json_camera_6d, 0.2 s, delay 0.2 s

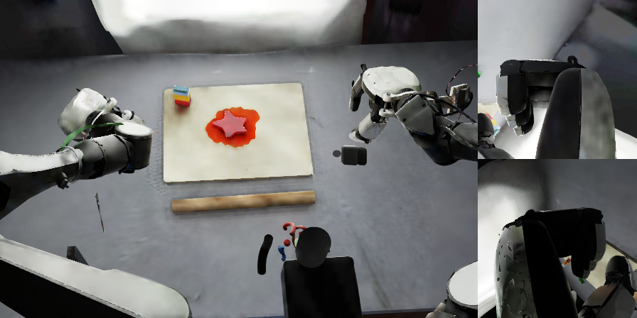R 229 -79 1072, -74 26 62, -7 89 -46, 44, tips 43 107 70, 44 38 76, 27 74 5, 42 71 -8, 54 69 -23. L -230 -69 1072, 25 15 96, -89 -35 29, 43, tips 2 -103 81, 0 -34 82, 20 -69 19, 39 -66 14, 58 -65 9. Camera 1013, 0 -45 -89
{"right": {"position": [0.229, -0.079, 1.072], "rotation": [0.666, 0.385, 0.639, -0.071, 0.885, -0.459], "gripper": 0.044, "thumb": [0.043, 0.107, 0.070], "index": [0.044, 0.038, 0.076], "middle": [0.027, 0.074, 0.005], "ring": [0.042, 0.071, -0.008], "little": [0.054, 0.069, -0.023]}, "left": {"position": [-0.230, -0.069, 1.072], "rotation": [-0.374, 0.926, -0.047, -0.892, -0.345, 0.291], "gripper": 0.043, "thumb": [0.002, -0.103, 0.081], "index": [0.000, -0.034, 0.082], "middle": [0.020, -0.069, 0.019], "ring": [0.039, -0.066, 0.014], "little": [0.058, -0.065, 0.009]}}

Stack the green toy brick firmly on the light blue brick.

{"right": {"position": [0.229, -0.078, 1.072], "rotation": [0.666, 0.385, 0.639, -0.071, 0.885, -0.460], "gripper": 0.049, "thumb": [0.043, 0.107, 0.070], "index": [0.044, 0.038, 0.076], "middle": [0.027, 0.074, 0.005], "ring": [0.042, 0.071, -0.008], "little": [0.054, 0.069, -0.023]}, "left": {"position": [-0.225, -0.057, 1.087], "rotation": [-0.345, 0.937, -0.053, -0.910, -0.320, 0.263], "gripper": 0.050, "thumb": [0.002, -0.103, 0.081], "index": [0.001, -0.034, 0.082], "middle": [0.020, -0.069, 0.019], "ring": [0.039, -0.066, 0.014], "little": [0.058, -0.065, 0.009]}}
